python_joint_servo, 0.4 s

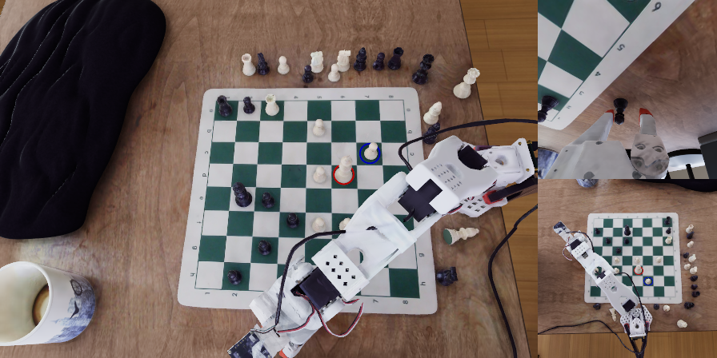R joints -37 49 -42 57 91, 265 202 29, 36 24 -90, -58 81 -2, 27. Camera 226 196 575, 7 -36 -93, -99 5 -9
arm.servo_j([-0.649, 0.855, -0.725, 1.003, 1.594])
arm.gripper.move(0.027)

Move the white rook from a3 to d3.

arm.servo_j([-0.438, 0.365, -0.139, 0.906, 1.593])
